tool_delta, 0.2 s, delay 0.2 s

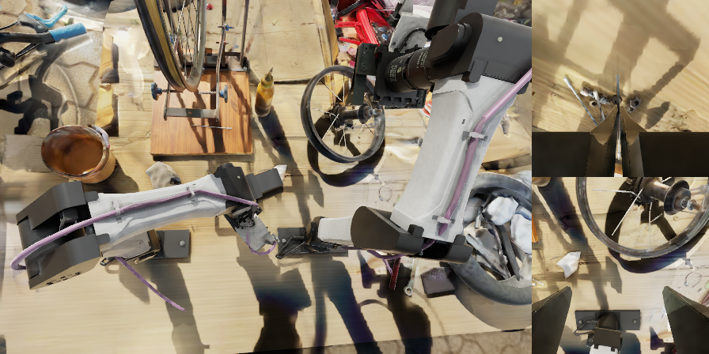R 269 425 288, -1 88 48, 100 1 1, 87. L -11 682 103, 8 99 -11, -78 -1 -62, 2. Camera 712, 12 96 26, 99 -12 0

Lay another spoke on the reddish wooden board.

R500500500 L497500498502501491498
